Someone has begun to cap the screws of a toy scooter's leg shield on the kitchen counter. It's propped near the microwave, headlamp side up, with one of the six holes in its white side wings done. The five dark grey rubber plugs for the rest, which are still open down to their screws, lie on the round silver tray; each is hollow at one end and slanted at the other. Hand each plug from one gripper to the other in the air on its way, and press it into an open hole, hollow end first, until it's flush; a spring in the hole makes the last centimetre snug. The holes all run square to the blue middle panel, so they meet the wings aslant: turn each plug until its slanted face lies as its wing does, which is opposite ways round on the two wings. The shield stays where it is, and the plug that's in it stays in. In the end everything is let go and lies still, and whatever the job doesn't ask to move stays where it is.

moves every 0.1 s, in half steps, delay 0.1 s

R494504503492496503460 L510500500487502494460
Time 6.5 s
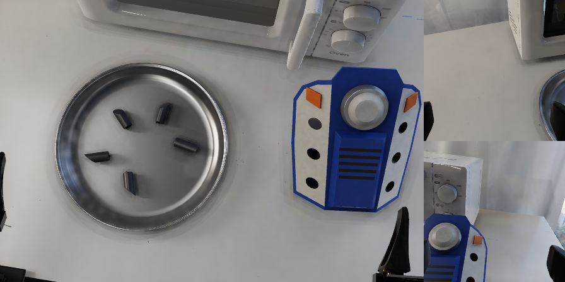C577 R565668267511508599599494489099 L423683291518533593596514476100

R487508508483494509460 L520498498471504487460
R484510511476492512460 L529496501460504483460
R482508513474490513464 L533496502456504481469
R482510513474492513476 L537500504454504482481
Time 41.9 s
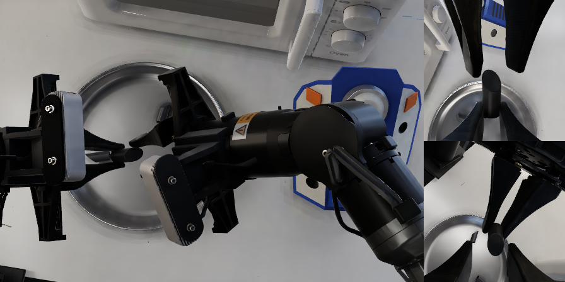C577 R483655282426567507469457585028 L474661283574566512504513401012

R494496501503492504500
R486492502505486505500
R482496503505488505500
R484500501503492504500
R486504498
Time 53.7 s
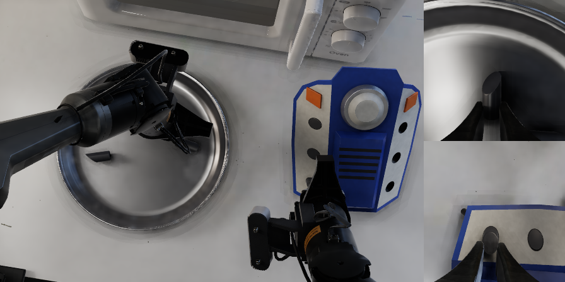C577 R536705280507583555498445583000 L481722308506599513596498473012

R497514509 L498488500
R495516507 L498482500
R497520505 L500478498
R497520505 L500476500
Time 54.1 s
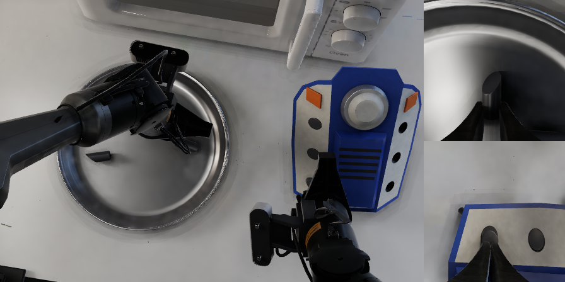C577 R536706281507583556498444583000 L481722308506599513596498472012

R497520507 L500470502
R497520507 L500468502
R497520507 L503468504
R501520506 L505466503
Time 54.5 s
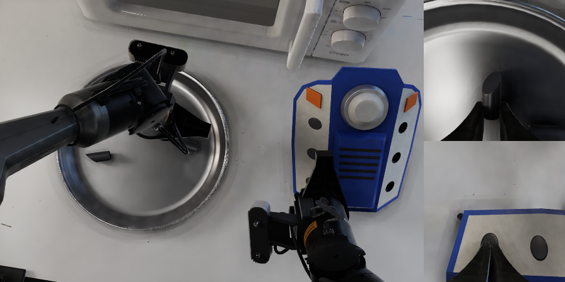C577 R535708282505583556498444583000 L480720307505599512596499472012

R503520506 L507464505
R507518505 L507466505
R509518505 L507466505
R511520504495504497500 L507464505
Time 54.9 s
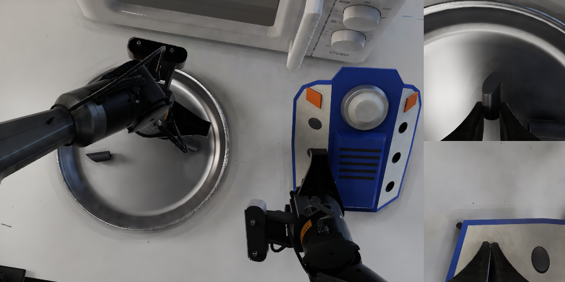C577 R534710283503583556498444583000 L480718307505599513596499472012

R513518504495504497500 L507466505
R500500500500500500500 L500500500500500500500
R500500500 L500500500
hold
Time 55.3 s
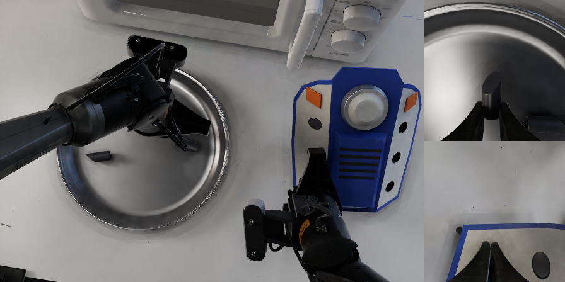C577 R533710283502583556497444583000 L480717307505599512596499472012

L502494502
L502494502
R505480491502504500530 L506468497498510498500
R507458481502504500530 L509442492495520497500
R516456473496514501521 L516436485493532493500
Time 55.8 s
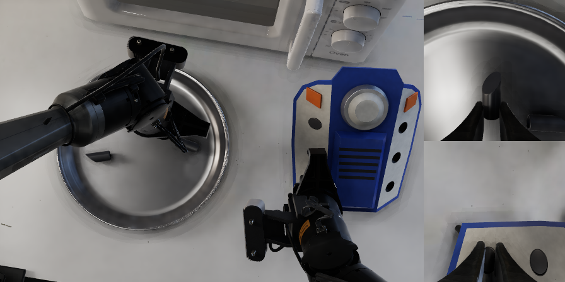C577 R534707282503582557499443582026 L480715307505599511594499467012

R523466471489524504500 L517442481490538492500
R524480475481534509500 L519456478490542490500
R522486478478538512500 L518462476490542488500
R521492480476540514500 L520464478491542485500
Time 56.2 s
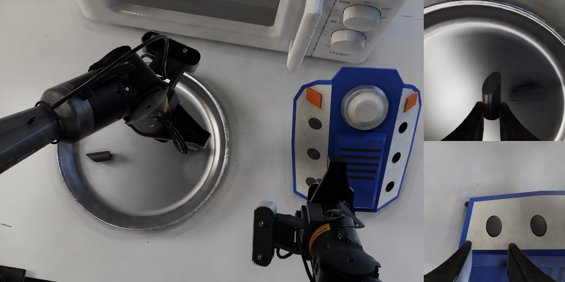C577 R539704277510587548514451586029 L483709303511599503584492447012

R517494481476540516500 L523464480493544485500
R509496482477538518500 L523462480495544483500
R501496484478536522500 L523462480497544482500
R493494485478536524500 L525460479497542480500
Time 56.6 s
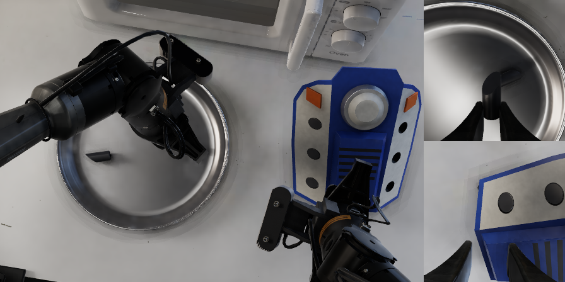C577 R542703273512594533538465586029 L485706300518598496568484428012

R487492486476534527500 L525460481498542480500
R479490487477532529500 L525458481498542480500
R472488491477530530500 L525458481500542478500
R464484494478528534500 L525456481502542477500
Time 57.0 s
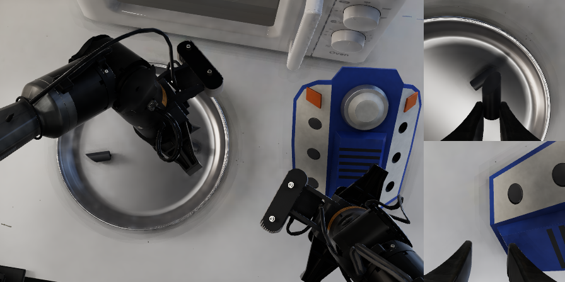C577 R540702270503598518558484580029 L488702297526596489548478415012

R461480497480528536500 L527454481502542475500
R456474502482526538500 L527454481504542475500
R450470507483524540500 L527452483503542473500
R448464515485522543500 L525452483505540473500
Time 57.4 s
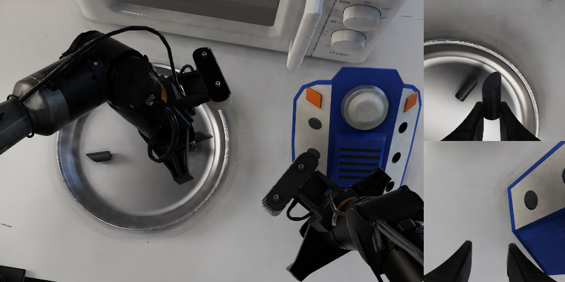C577 R534699268486599507571505570029 L492698294534593483524474406012

R447458520488522545500 L525450483507540472500
R446450528492520546500 L525448483509540472500
R445444532494518548500 L527448483509540470500
R448436540498516547500 L527446483511538470500
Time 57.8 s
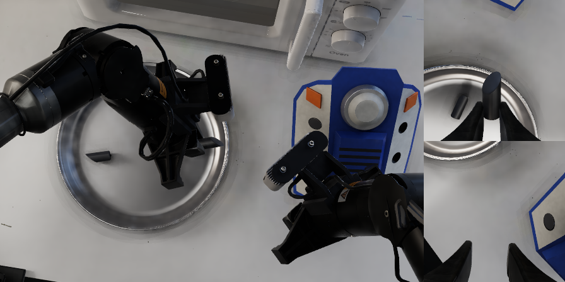C577 R525691271462593504575528559029 L495693292542588479499477403012

R451432545502516548500 L525446483511538470500
R456426550506516548500 L524446484511536470500
R460422552508514547500 L524446486511534470500
R473442541508510533500 L518454489508524476500
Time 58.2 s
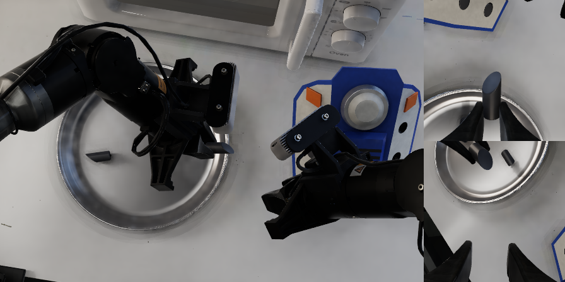C577 R519682276443582508572545553029 L498689291549584475480483404012

R481446540509508529500 L516456489508522478500
R486450537508508525500 L514458489509520480500
R488450537508506525500 L512460490509518482500
R490456534508506521500 L512462490507516483500
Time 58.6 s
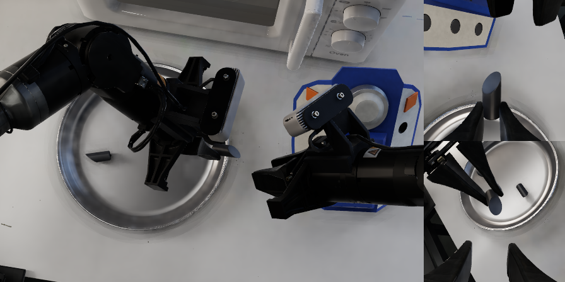C577 R515673282430570515566555551029 L500685290554580473466492406012

R492470526507504515500 L509468492504510487500
R489488520506502509500 L507472493503506491500
R487502517505502503500 L503476495501504494500
R487508517 L503478495
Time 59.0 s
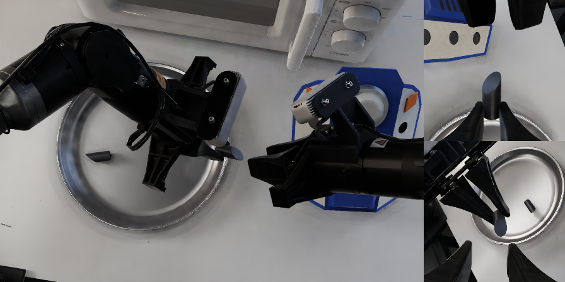C577 R514670283426565516563559551029 L501684289556578473462495408012

R487512517 L503478495
R487514517 L503478495
R487514517 L501482496
R489514516 L502488498
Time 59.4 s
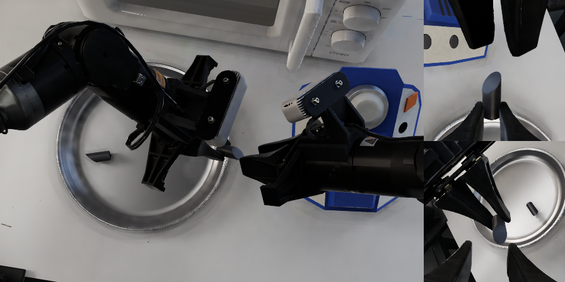C577 R511672284426565517563559551029 L502682289557577472461495408012

R495510515 L500496500
R498506513 L500498500
R500504512
R500504510
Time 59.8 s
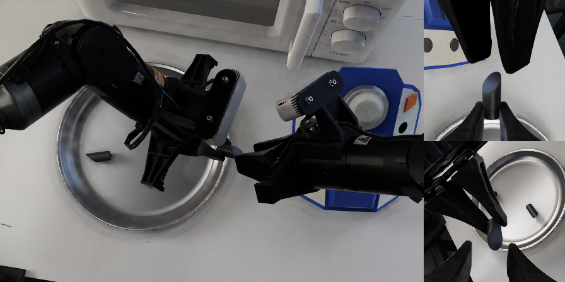C577 R511672285426565517563559551029 L502681289557577472461495408012

R500504510
R500504510
R499504508
R499502506
hold
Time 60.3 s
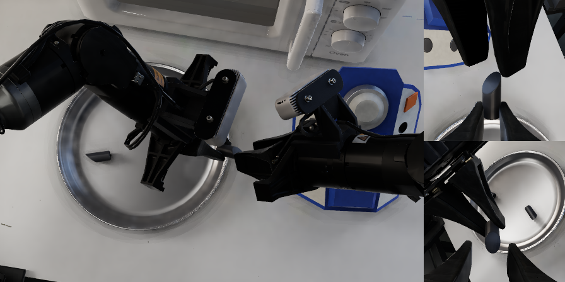C577 R511673286426565518563558551029 L502681289557577472461496408012

hold
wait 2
R492504503502496500500
R487510504504494499500
R485512507504494499500
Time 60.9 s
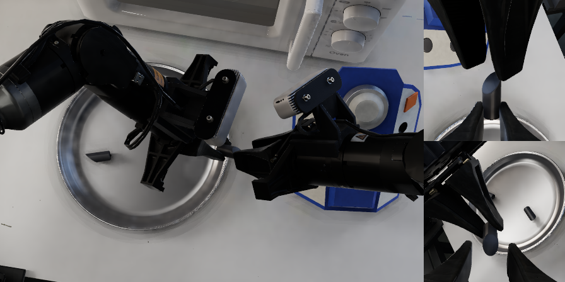C577 R510674286426565517563558552029 L502681289557577472461496408012

R485510509504496499500
R487508508504496499500
R487508508504496499500
R487506508506496499500
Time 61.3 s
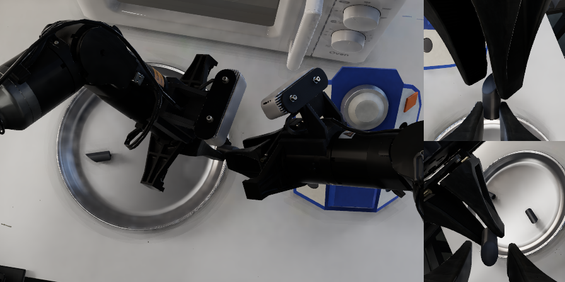C577 R508676287426565516562557554029 L502681289557577472461496408012

R489504508
R493500507
R497496505
R499496504
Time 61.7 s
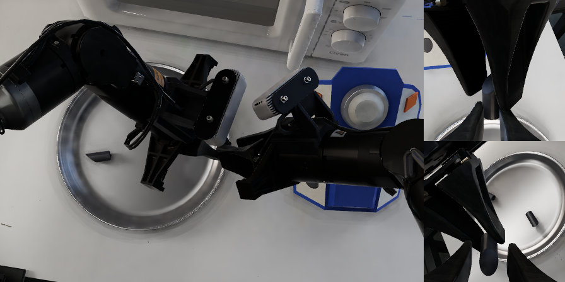C577 R506677287426565516561555556029 L502681289557577472461496408012

R501496504
R501496504
R501496504
hold
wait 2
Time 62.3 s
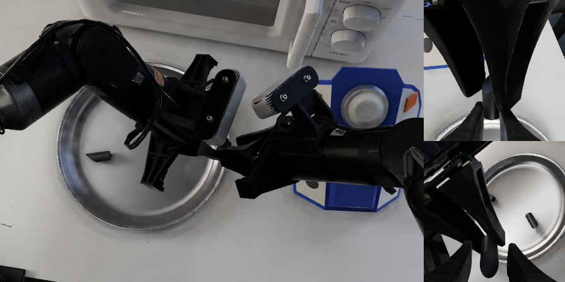C577 R506677288426565517561555557029 L502681289557577472461496408012

hold
R500500500500500500479
R500500498500500500479
R500500498500500500489
hold
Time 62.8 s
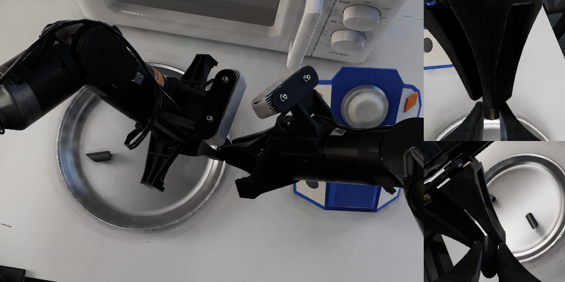C577 R506677288426565517561555557013 L502681289557577472461496408012

hold
hold
R500500500500500500505
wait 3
L500500500498500500522
L500500500500500500522
L500500500500500500513
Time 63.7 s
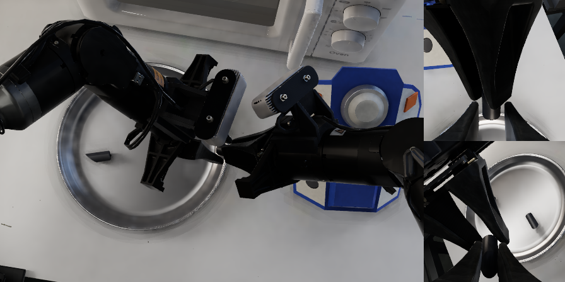C577 R506677288426565517561555557013 L502681289557577472461495408033

hold
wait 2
R526490495492510499500 L483498507499498504500
R551478491486520498500 L464498513497496507500
R561478491477530496500 L455508512496494513500
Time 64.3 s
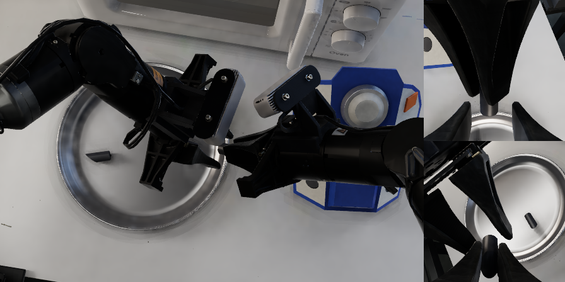C577 R509675288427565519564556553013 L500680290557577472461495408034

R557486490473536497500 L454520506497492519500
R552494495471540497500 L457532499496492523500
R548496498473542497500 L459538497494492525500
R548498498473542497500 L460538495495492527500
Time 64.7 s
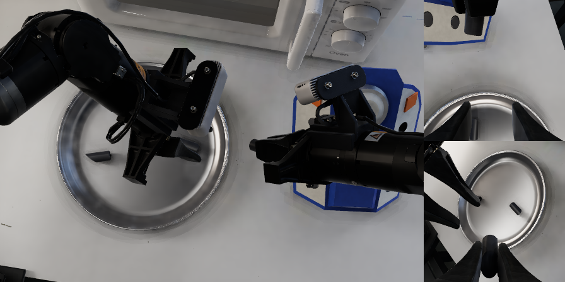C577 R517673288433570525574561530013 L494683291551582473466490406034

R548500498473542499500 L462538494495490527500
R549500501475544498500 L461540497497490527500
R549500501475546498500 L462540494497490527500
R549500500478548500500 L464540492499490527500
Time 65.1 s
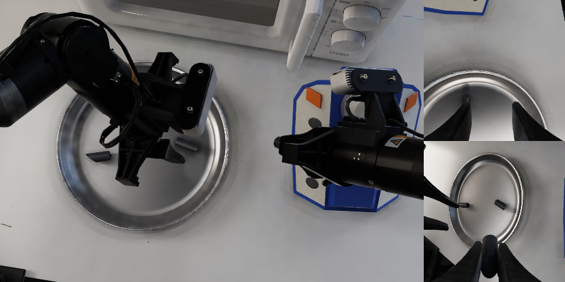C577 R524672288439574530578563503013 L488687291542587475474485405034

R551498501480548500500 L466540494499490527500
R551500503482548501500 L466538494498490525500
R552504505482548501500 L467538498500490524500
R554508505482550503500 L465538498501490526500
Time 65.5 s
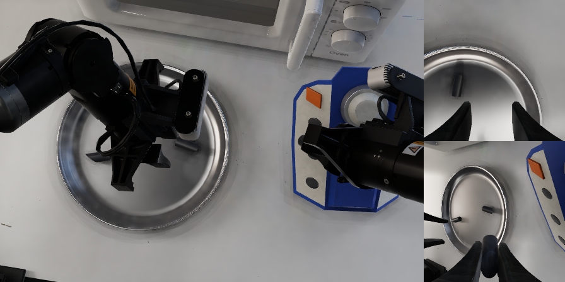C577 R530672289446577535576562480013 L484691291533591476481481404034

R554510505484550503500 L465538500503490526500
R554512505484550503500 L465538500503490526500
R554512505486550502500 L466538502505490526500
R556516506487550504500 L464538502505490526500
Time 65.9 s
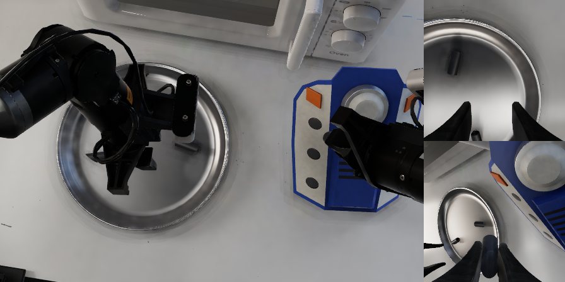C577 R538673290456580542564560453013 L478695291522595479490480402034

R556518506489552506500 L464538502505490526500
R556520504489552506500 L464536504505490526500
R556520504491552506500 L465536506506490525500
R558522504491550506500 L465536506508490525500
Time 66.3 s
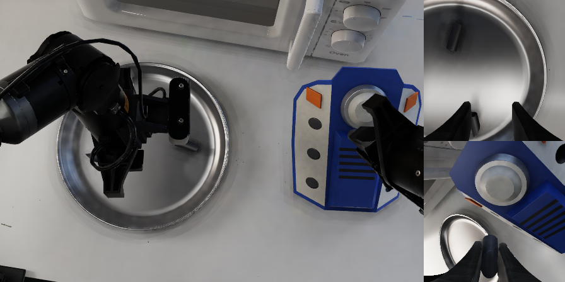C577 R545676291465581547546559433013 L472699291511598482498482402034

R557522502493550507500 L465534506508490523500
R559522500493550507500 L465532508508490523500
R559520498493550507500 L465530510510490523500
R559520498495552507500 L466530512512492522500
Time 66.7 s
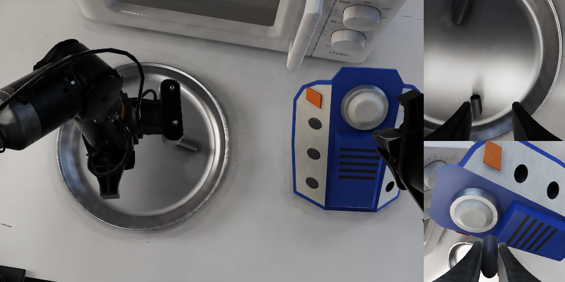C577 R553680292474582551523557421013 L467701292501599486507486401034

R558520496495552507500 L468530512512492522500
R556518494497552509500 L468528512512492522500
R554516495497548509500 L470526511512492520500
R540512495499534506500 L477522510509494517500
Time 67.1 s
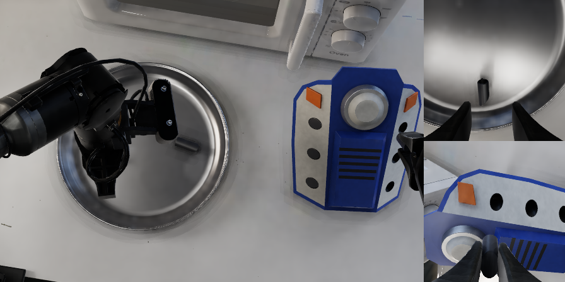C577 R561683292485582555498555417013 L462704294491599492514493401034

R525514502500520502500 L487528506506498511500
R512518508500508498500 L494532503503502506500
R506520511 L496536501
R504522509 L498534500
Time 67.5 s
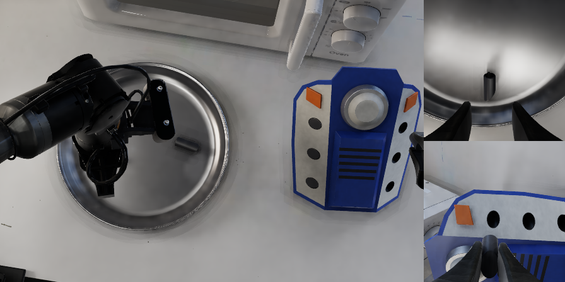C577 R564684293489582556491556417013 L461707294488599494516496401034

R501522508 L498532500
R501522508 L498530500
R501522508 L498530500
R501518506 L496528501
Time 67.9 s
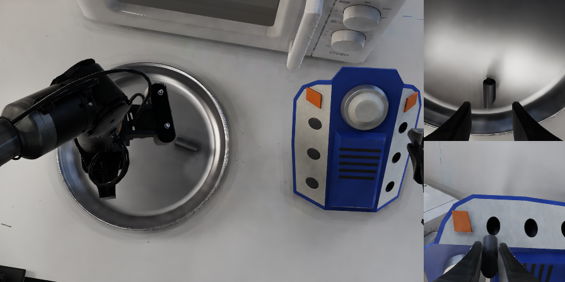C577 R564687295489582556491555417013 L461710294489599494515496401034

R501512504 L496522501
R500508500 L496516501
R500508500 L496514501
R500508498 L496514501
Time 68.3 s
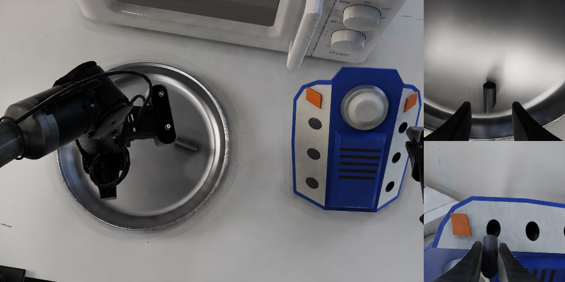C577 R564688295489582556491555417013 L461711295488599494515496401034

R500506498 L498510498
R500506498 L500506498
R502504500
hold
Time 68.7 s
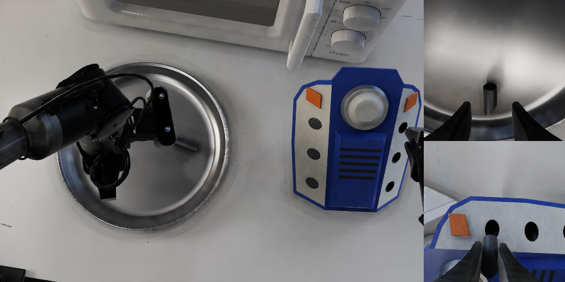C577 R564688295489582556491555417013 L461712295487599495514496401034

hold
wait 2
R500506500501498506500 L500504500
R502510500500496510500 L500508502
R502514498500494512500 L502512502
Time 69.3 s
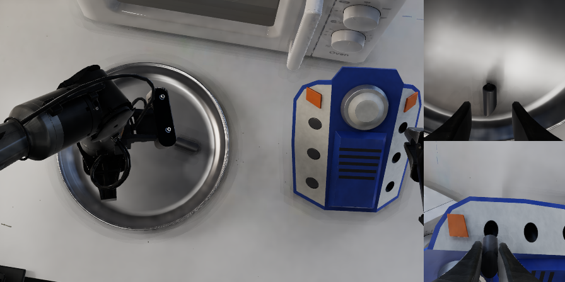C577 R564689295488582556491555417013 L461713294487599495514496401034

R500514502499496508500 L502512502
R497512505 L500514502
R497510507500498502500 L500512502
R497510509 L501514504500498502500
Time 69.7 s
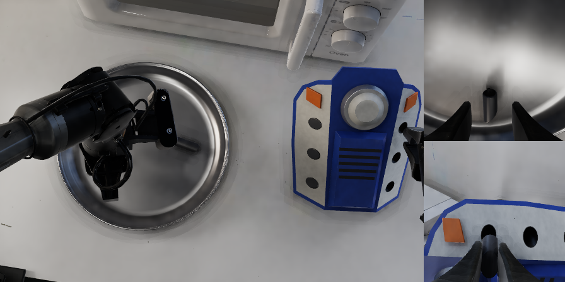C577 R564691296484582555491555417013 L461715295487599494514496401034

R496510511 L501514504
R495508507 L501510504
R495506505 L503510504
R493506505 L502512502
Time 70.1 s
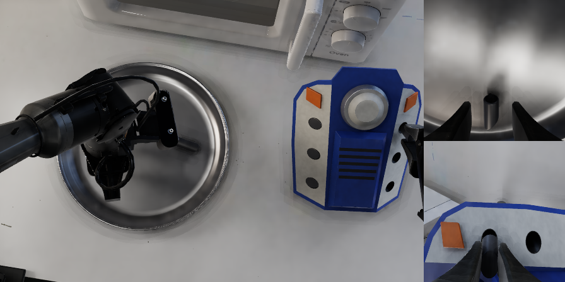C577 R564693297484581556491555417013 L461717295486599494515496401034

R494504503 L500510502
R497506505 L500512500
R499510506 L500514500
R499508506 L500512502
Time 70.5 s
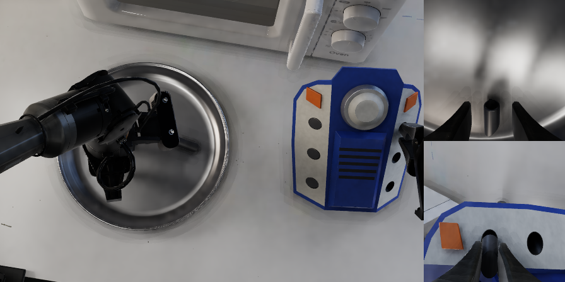C577 R564694298484581556491555417013 L461719295486599494515497401034

R499508506 L500512502
R501510508 L500512500
R501510508 L500510500
R501506506 L500506500
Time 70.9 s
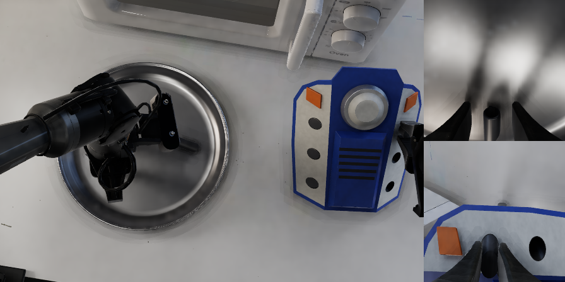C577 R564695299484581556491555417013 L461721295486599494515497401034

hold
hold
hold
R500500500500500500514 L500500502500500498475
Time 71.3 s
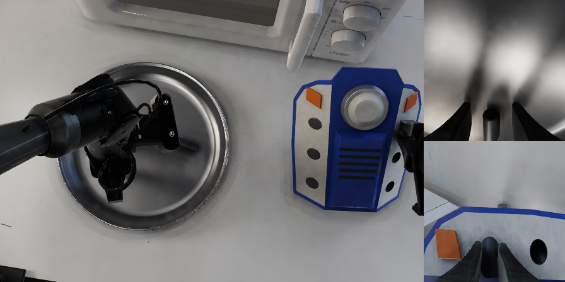C577 R564696299484581556491555417013 L461721295486599494515497401034

R500500500500500500511 L500500502500500498475
R499494496500500500506 L500500500500500500487
R497490494
R494486491
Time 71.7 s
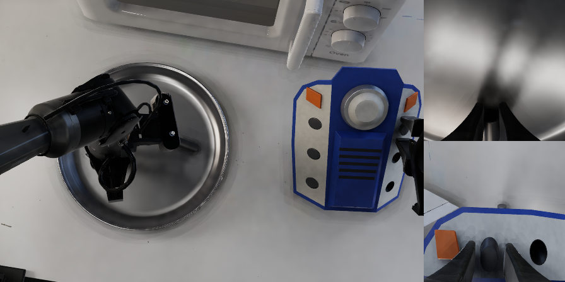C577 R564696299484581556491555417023 L461721295487599495515497401012

R492480489
R490480488 L498500498500500500506
R490484488
R492488491
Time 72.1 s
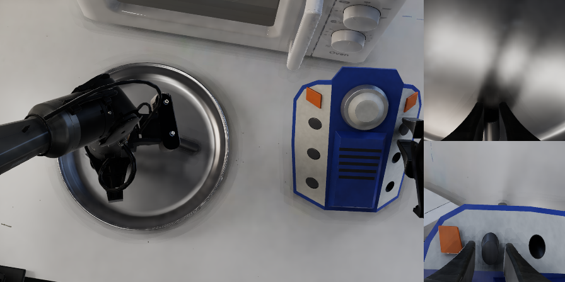C577 R564694298485581556490555417023 L461721295487599495515497401012

R495492493
R495494495
R495494495
R495494495
